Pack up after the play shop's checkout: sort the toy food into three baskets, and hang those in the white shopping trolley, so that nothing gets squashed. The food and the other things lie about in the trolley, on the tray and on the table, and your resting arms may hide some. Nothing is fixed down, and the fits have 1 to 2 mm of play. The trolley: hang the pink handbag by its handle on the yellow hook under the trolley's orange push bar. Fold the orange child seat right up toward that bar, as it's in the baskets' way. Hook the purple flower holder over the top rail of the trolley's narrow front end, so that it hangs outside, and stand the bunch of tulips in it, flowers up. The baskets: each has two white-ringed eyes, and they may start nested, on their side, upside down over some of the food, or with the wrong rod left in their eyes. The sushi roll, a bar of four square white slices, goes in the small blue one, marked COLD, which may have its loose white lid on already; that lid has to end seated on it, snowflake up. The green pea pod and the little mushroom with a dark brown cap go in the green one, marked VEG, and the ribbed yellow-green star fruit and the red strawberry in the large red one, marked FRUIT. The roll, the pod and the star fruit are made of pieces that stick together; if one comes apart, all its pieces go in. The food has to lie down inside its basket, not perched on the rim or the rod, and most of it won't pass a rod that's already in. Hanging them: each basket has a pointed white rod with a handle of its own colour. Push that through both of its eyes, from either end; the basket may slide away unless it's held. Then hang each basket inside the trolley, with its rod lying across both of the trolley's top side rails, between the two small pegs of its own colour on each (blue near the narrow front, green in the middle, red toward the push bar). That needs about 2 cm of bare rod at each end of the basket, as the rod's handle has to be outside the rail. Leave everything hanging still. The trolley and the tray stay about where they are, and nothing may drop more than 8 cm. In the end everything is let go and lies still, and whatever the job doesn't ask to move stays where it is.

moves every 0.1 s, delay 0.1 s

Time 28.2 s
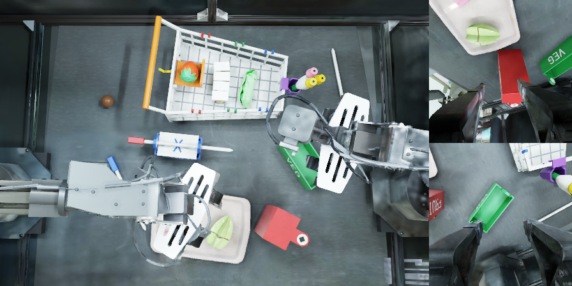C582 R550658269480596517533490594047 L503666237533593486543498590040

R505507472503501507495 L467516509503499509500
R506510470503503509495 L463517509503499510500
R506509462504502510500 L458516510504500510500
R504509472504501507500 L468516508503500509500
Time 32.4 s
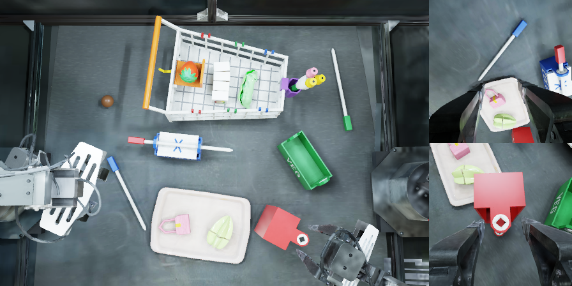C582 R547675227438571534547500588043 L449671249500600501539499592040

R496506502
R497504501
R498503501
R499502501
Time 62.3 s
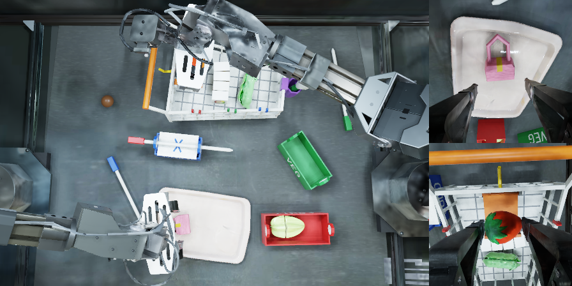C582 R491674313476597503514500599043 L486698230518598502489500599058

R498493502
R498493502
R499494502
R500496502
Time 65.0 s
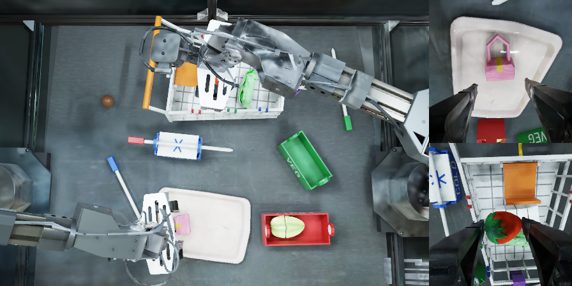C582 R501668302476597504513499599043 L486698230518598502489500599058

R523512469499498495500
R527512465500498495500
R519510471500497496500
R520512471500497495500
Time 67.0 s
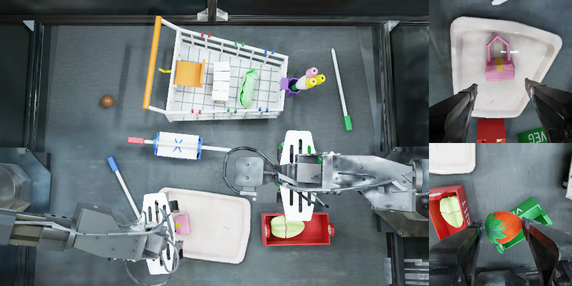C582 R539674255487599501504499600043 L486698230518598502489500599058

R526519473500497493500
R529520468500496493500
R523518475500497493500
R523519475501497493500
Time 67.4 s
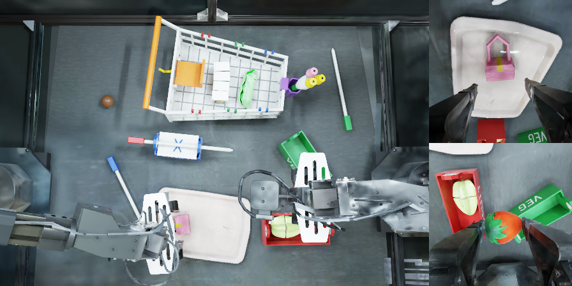C582 R546676246490599500503500600043 L486698230518598502489500599058

R526521473501497493500
R530522468500496493500
R524519475500497494500
R523524478501497493500
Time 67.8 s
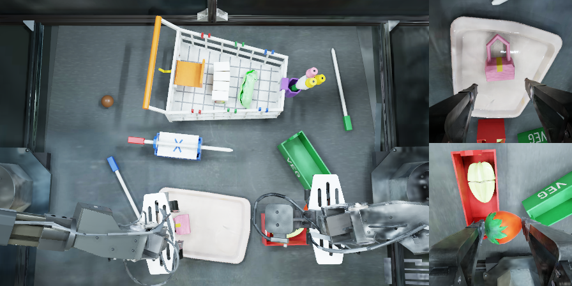C582 R553679236493600499501501600043 L486698230518598502489500599058

R525530478502497491500
R524530478502497491500
R519536486502497492500
R513542494502498494500
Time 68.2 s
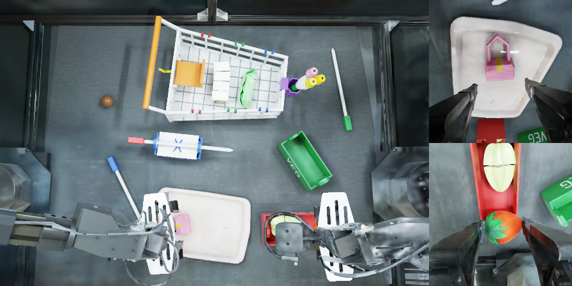C582 R559685229496600499499501600043 L486698230518598502489500599058

R509541499502499494500
R508535500502498495500
R509528501502498495500
R510523501503498495500
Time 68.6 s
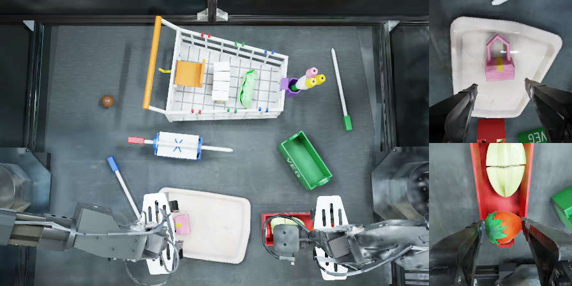C582 R559693228496600498499502600043 L486698230518598502489500599058

R509519501503498494500
R510517501503498494500
R507513502502499495518
R504510502502499496518
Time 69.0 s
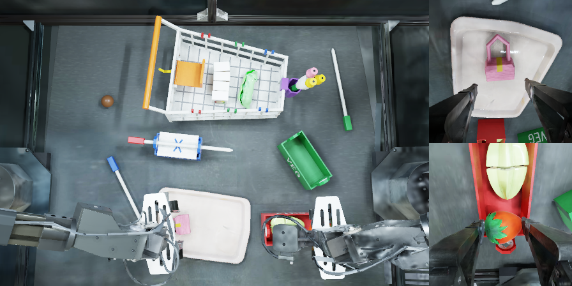C582 R560695228497600498499502600046 L486698230518598502489500599058

R504510502502499496510
R504510502502499496500
R504498501502499496500
R504485501502498497500
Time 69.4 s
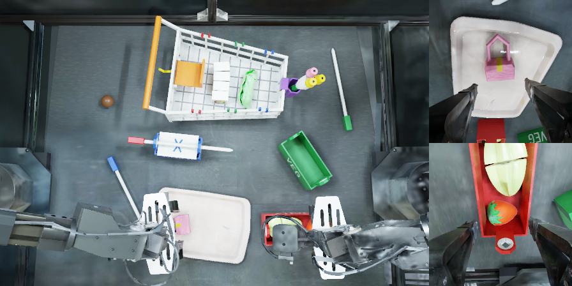C582 R560695228497600498499502600059 L486698230518598502489500599058

R503480501502499497500
R503483501502499496500
R503494501502499496500
R503502501502499496500
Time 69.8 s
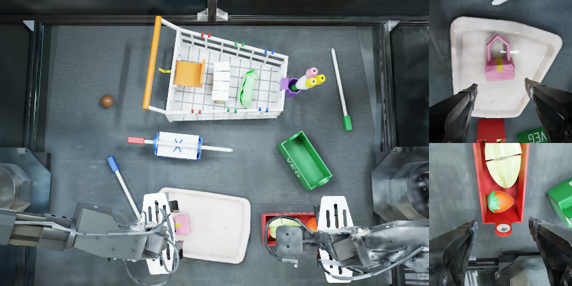C582 R560687228497600499499501600059 L486698230518598502489500599058

R502506501502499497500
R502507501502499497500
R502507501502499497500
R502508501502499496500
R502507500501499497500
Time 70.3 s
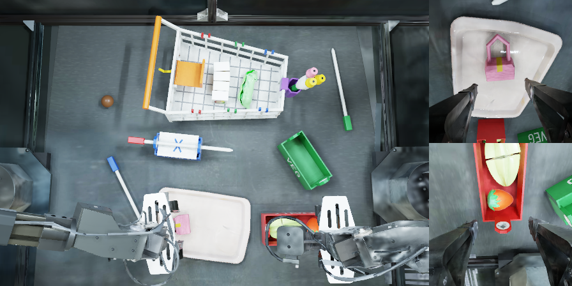C582 R560687228498600499499501600059 L486698230518598502489500599058

R501505500
R500503500
hold
hold
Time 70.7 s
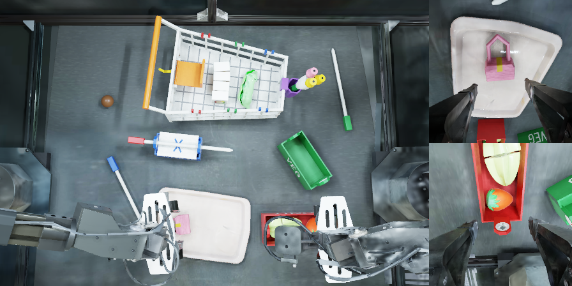C582 R561688228500600500499500600059 L486698230518598502489500599058

hold
hold
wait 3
L502509501
L503519501
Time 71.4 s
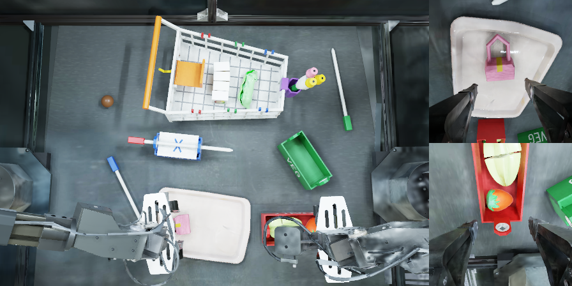C582 R561688228500600500499500600059 L486698230519598502489500599058

L503525501
L502527501
L500523502
L499518502
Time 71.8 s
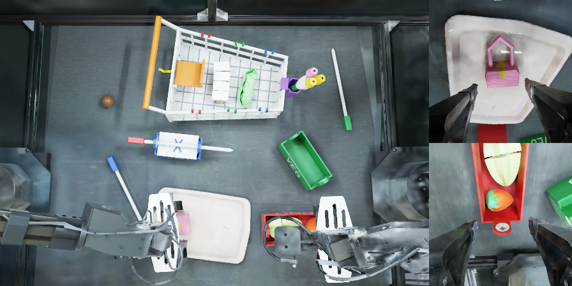C582 R561688228500600500499500600059 L488704229520598502489501599058

L498514502
L498512502
L498510502
L497508501
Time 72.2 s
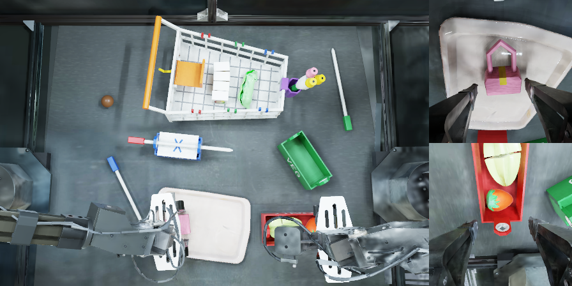C582 R560688228500600500499500600059 L488707230520598502489501599058

L497507501501499502471
L498506501501499502471
L497506501500500502483
L497506500500500502487
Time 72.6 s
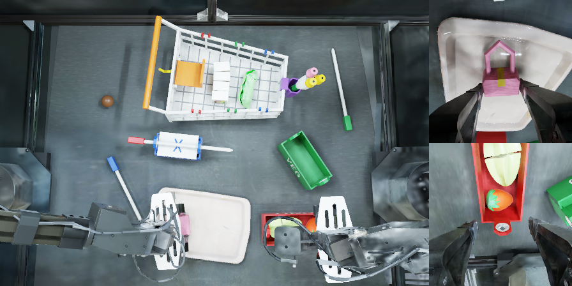C582 R560688228500600500499500600059 L488708230520598502488500599043

L498506501500500501487
L498506501501500501487
L498505501
L497506501
L497506500
L498505500
L499490500
L500476500500500500490
L500471500
L502469499499500499490
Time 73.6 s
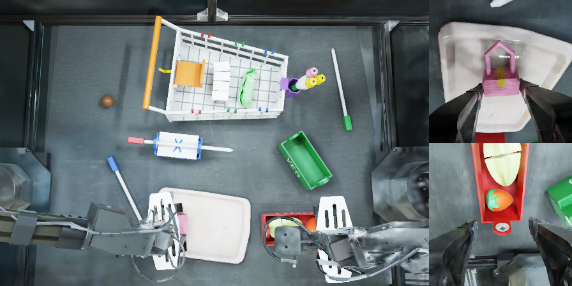C582 R560688228500600500499500600059 L487705230517598503488499599043

L502479499
L504486499
L505490499
L506490499
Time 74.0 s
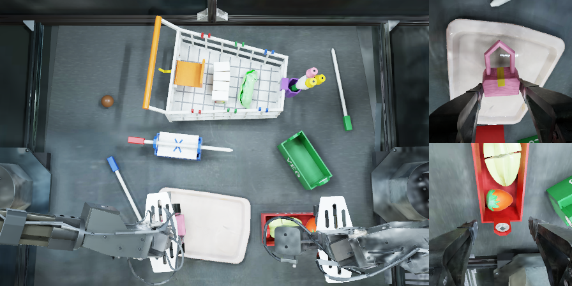C582 R560688228500600500499500600059 L486701230516599503488499599043

L505491499
L504493500
L503496500
L502498500
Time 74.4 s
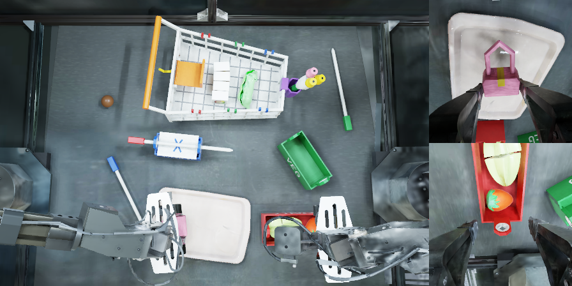C582 R560688228500600500499500600059 L487699230518598502488500599043

hold
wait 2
L498494501499496502490
L497488501497493504490
L493482505494487507490
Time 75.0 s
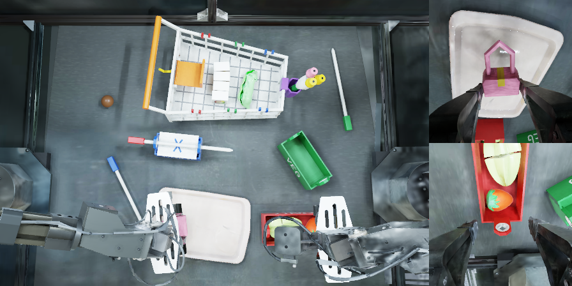C582 R560688228500600500499500600059 L487698230517599502486501599043

L491478508492483508490
L488479513490481509490
L486481515490481509490
L482486518489481510490
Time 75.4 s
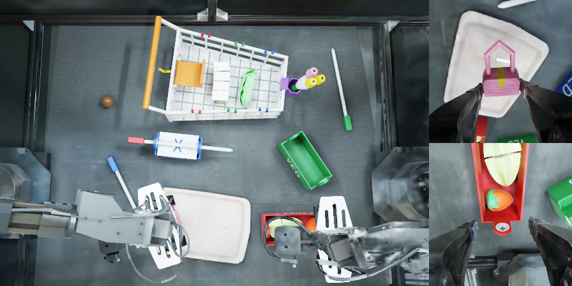C582 R560688228500600500499500600059 L484691234508600495467508594043

L480490519489481510490
L479493521489481510490
L479496521489480510490
L478499520488480510490
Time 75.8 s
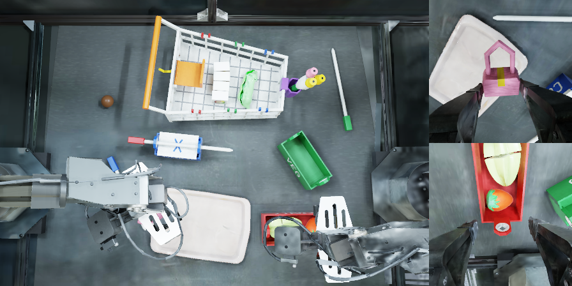C582 R560688228500600500499500600059 L478686241501598483445515582043

L478500520487480510490
L479501520487481509490
L479501520487480509490
L479502518487480508490
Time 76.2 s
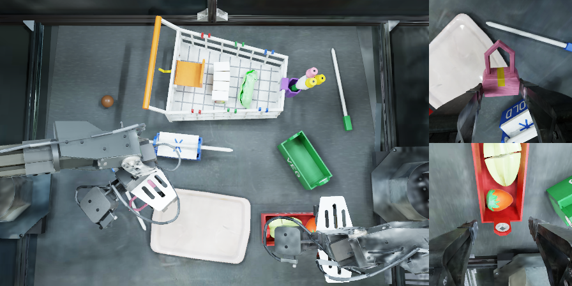C582 R560688228500600500499500600059 L472684250498595468426520565043

L479501518487480507490
L478502518487480507490
L479501518486480506490
L479501516486480506490
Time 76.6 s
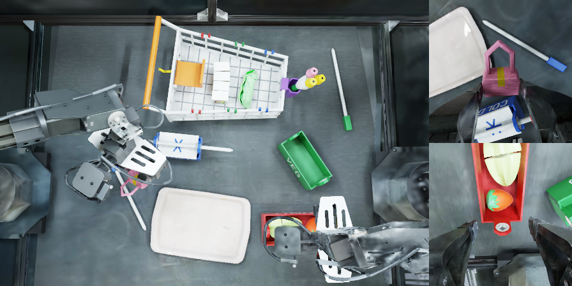C582 R560688228500600500499500600059 L466684258502589455412523542043

L479501517486480505490
L481500516487481504490
L485500514488483503490
L488501510490486502490
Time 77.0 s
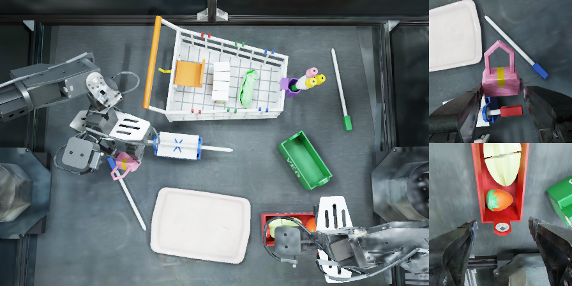C582 R560688228500600500499500600059 L460683266511583445405524517043

L491502508491489502490
L492502506493492502490
L493503503493493502490
L494504502493494502490
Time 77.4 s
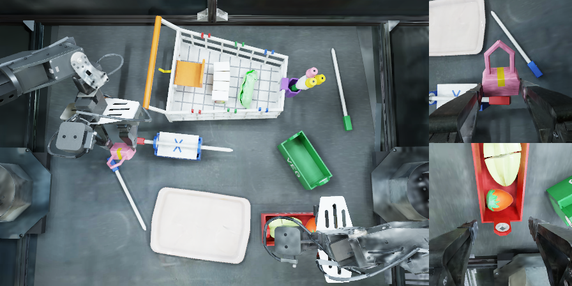C582 R561688228500600500499500600059 L458682271519579441403525503043

L494505501493494502490
L494506502493494502490
L495506501494495502490
L496506498495497502490
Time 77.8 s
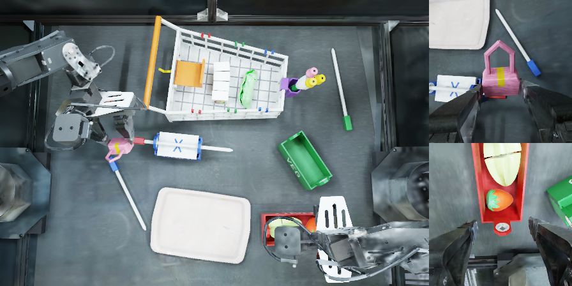C582 R561688228500600500499500600059 L457681273524576440404526495043

L496507496495499502490
L497507494495500503490
L497507494496500503490
L497506495496500502490
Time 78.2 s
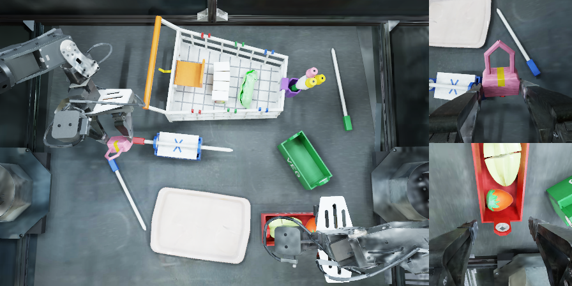C582 R561688228500600500499500600059 L456681274525575439404526493043

L498506495496500502490
L498505495497500502490
L498503497
L499502498
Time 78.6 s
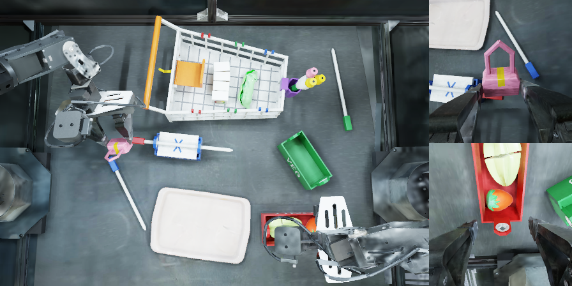C582 R561688228500600500499500600059 L456682273523574437403524493043

hold
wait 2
L497502510496493500490
L494504521491486500490
L493505532489481499490
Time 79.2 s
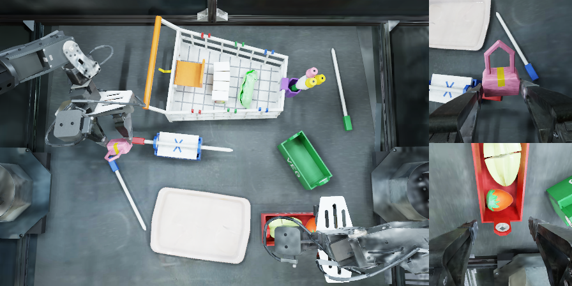C582 R561688228500600500499500600059 L455683274526572436404523488043

L494504537489480498490
L496505535489481497490
L496506534489481497490
L497506534489481497490
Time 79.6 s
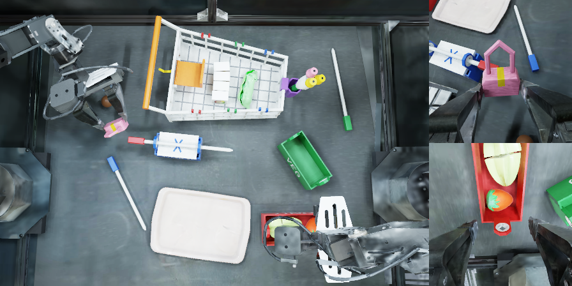C582 R561688228500600500499500600059 L453686285543562434410521461043

L498506534489480496490
L498506534490480496490
L498506535491480496490
L499507533491479495490
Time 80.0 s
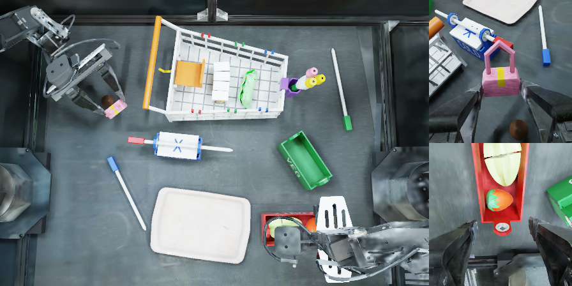C582 R561688228500600500499500600059 L451689296560550438423516438043

L499507531490479495490
L502507529490479495490
L504508527490479495490
L509508526491479495490
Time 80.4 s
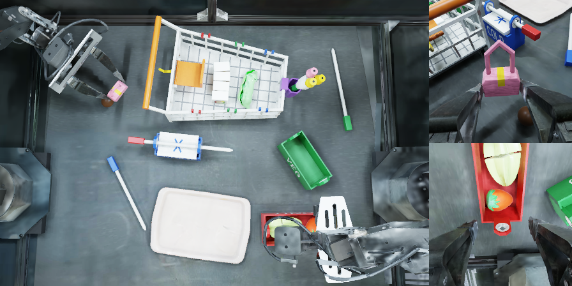C582 R561688228500600500499500600059 L451691305575541448439512421043

L513507525491479495490
L520504519492479495490
L525503514492479494490
L526502507493481494490
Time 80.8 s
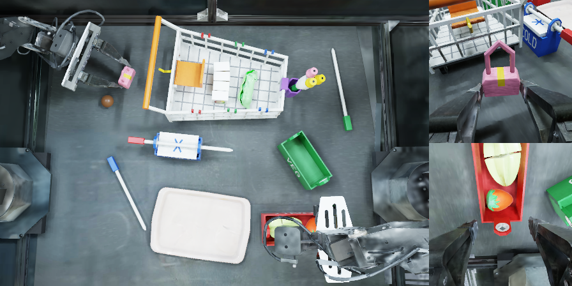C582 R561688228500600500499500600059 L456694314590529469466505406043

L525501502495484495490
L518499500497488496490
L514499500498492498490
L512499500499495498490
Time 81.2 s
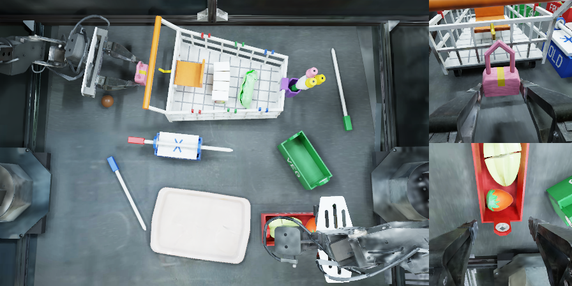C582 R561688228500600500499500600059 L464695316596522485484500401043

L511499498499497499490
L509499497
L508499497
L508499498
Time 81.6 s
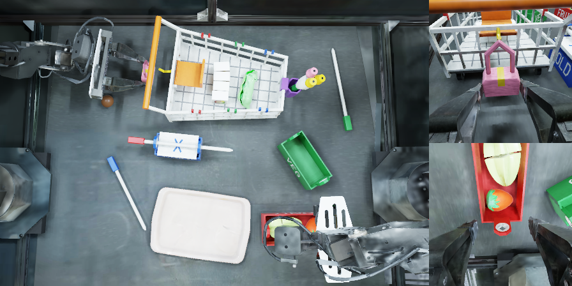C582 R561688228500600500499500600059 L468695316597521489489499401043

L509499497
L509498497
L507498498
L504498500
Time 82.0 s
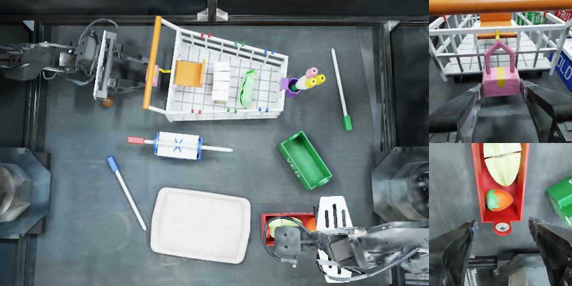C582 R561688228500600500499500600059 L470695315597521489489498401043

L503498501
L502497501
L502497501
L502497501
L502497500
L501498500
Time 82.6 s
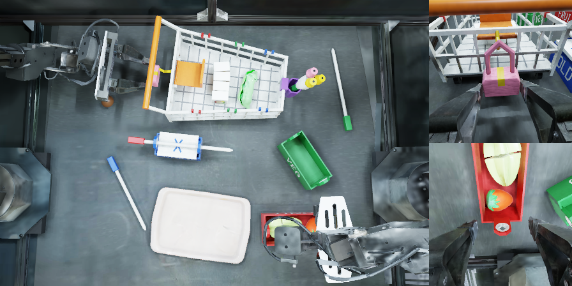C582 R561688228500600500499500600059 L470695315597521488489498401043

L501498500
L501498501
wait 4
R495493511501501502493 L504497501501499499490
R489486522501501505493 L509495503502499498490
R483482531501501508484 L510496502
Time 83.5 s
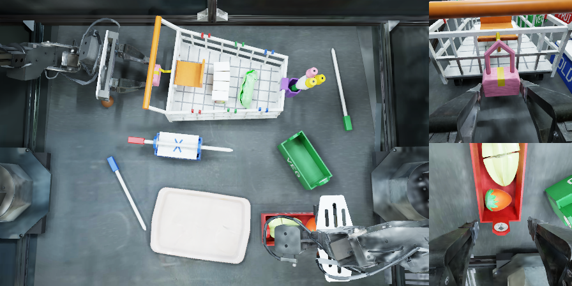C582 R561688229500600500499500600057 L471694315597521488488499401043

R479482535501502510487 L509497501
R477484536501502510493 L507498501
R482487525501501508500 L504499502
R483488525501502508488 L504500501
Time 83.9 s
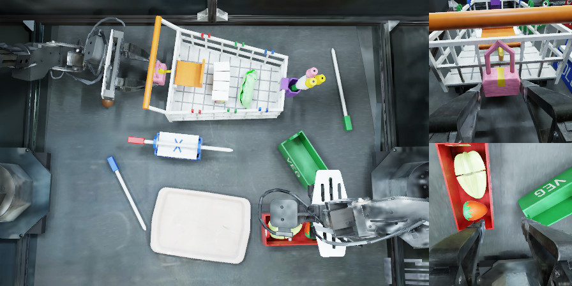C582 R555683242491600502501498600042 L474693316597519489489500401043

R481487528500501509488 L505500500
R477486536500502510493 L506501500
R482489526500502508500 L505501500
R482491525500502508487 L504503501
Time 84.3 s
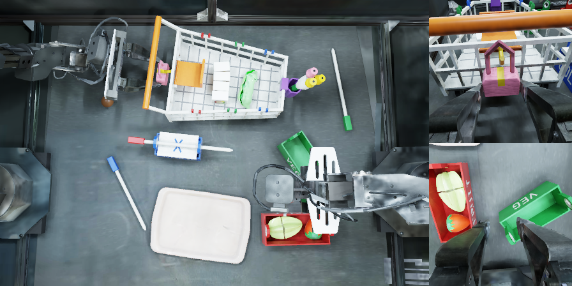C582 R549681252483599502503498600030 L476693316598519489489501401043

R480492528500501508488 L504505501
R477492537501502508493 L505507500
R483494527500502506500 L504507499
R482493526500502507489 L502508499
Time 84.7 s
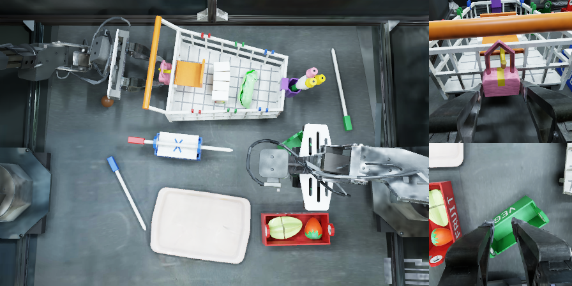C582 R544679262476597503504498600019 L478693316598519489489501401043

R479491529500501508490 L501509499
R476490537500502509495 L500510500
R482492528500502507500 L500508500
R482492527501502508493 L500508501
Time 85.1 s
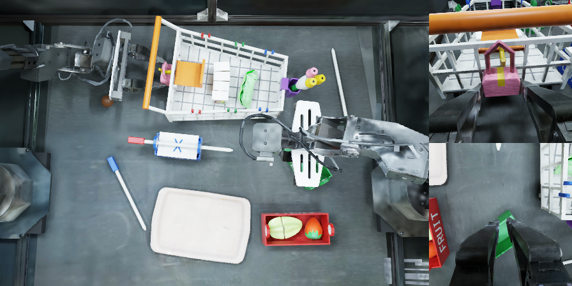C582 R538678272469595503505498600007 L478694316598519489489501401043

R479492529501502509494 L500508500
R476491536501502510500 L500507499
R482492529500502507500 L500507499
R481492528500502508500 L500506500
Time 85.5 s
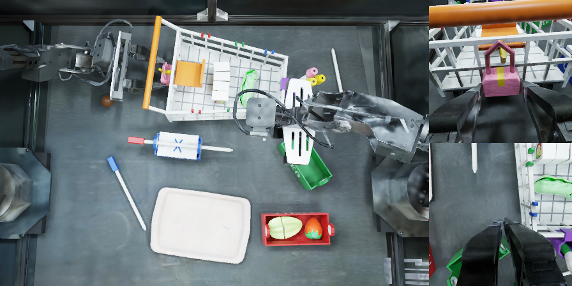C582 R532677282462592504507498600000 L478695316598519489489501401043

R477492530500502509500 L500506499
R475492536500503510500 L500505499
R481492528500503508500 L500505500
R480494528501502508500 L499506498499500500516
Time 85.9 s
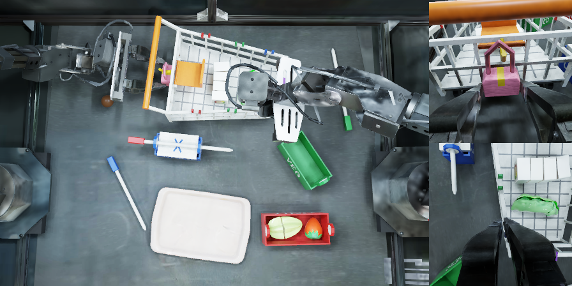C582 R526676292455589505509499600000 L478696316598519489489501401043

R476494530501501509500 L498505497499500500516
R474495535501502510500 L498505497499500501511
R481494528500503508500 L498505497
R478496525500502508500 L498505497
